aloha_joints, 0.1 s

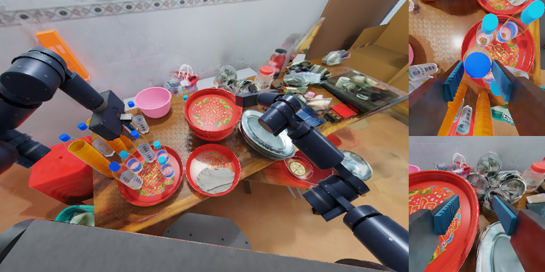R joints 151 -99 40 63 9 -58 -146, 763 -114 285, 81 31 -50, 37 -93 2, 44. L joints -142 -55 138 -122 -69 106 2, 470 343 269, 12 -20 -97, -94 -34 -4, 38. Torso joints 555. Base. Head 7 53. Camera 154 11 715, 60 7 -79, 12 -99 0
[-2.482, -0.953, 2.402, -2.125, -1.199, 1.853, 0.031, 0.41, 2.641, -1.735, 0.701, 1.093, 0.159, -1.014, -2.556, 0.48, 0.555, 0.000, 0.000, 0.000, 0.118, 0.918]

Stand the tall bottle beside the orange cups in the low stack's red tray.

[-2.482, -0.953, 2.402, -2.125, -1.199, 1.853, 0.031, 0.60, 2.641, -1.735, 0.701, 1.093, 0.159, -1.014, -2.556, 0.47, 0.555, 0.000, 0.000, 0.000, 0.118, 0.917]
